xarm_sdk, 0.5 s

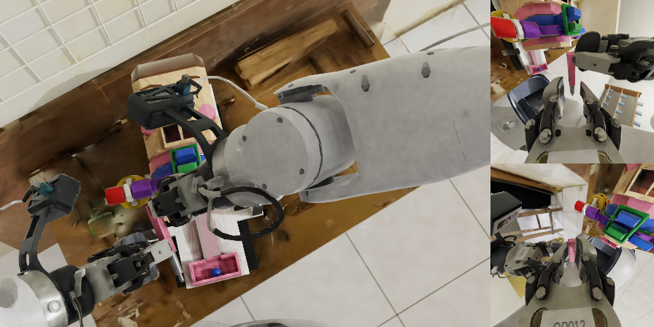R 342 63 362, 7 65 -76, 26 -75 -61, 11. L 295 75 354, 27 -74 -61, -8 -65 75, 27. Camera 175 1 1114, 25 -6 -97, -25 -97 0
right.set_servo_cartesian([341.9, 62.5, 361.6, -141.1, -12.9, 9.0])
right.set_gripper_position(77)
left.set_servo_cartesian([295.1, 74.9, 354.2, 129.0, -13.7, 9.3])
left.set_gripper_position(180)

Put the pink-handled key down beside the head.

right.set_servo_cartesian([342.1, 62.5, 361.6, -141.0, -12.9, 9.0])
right.set_gripper_position(0)
left.set_servo_cartesian([297.2, 67.1, 346.4, 129.1, -13.5, 9.2])
left.set_gripper_position(177)
